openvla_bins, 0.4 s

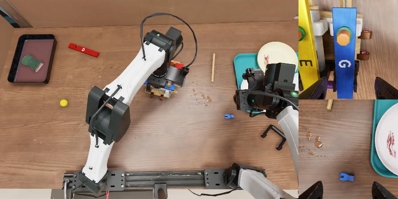R 345 -5 672, 3 -4 100, 100 -9 -3, 52. L 36 -73 734, 2 32 95, -26 92 -30, 51. Camera 795, -3 -32 -95

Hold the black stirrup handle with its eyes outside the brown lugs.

167 149 130 110 124 97 141 128 128 128 128 128 128 141
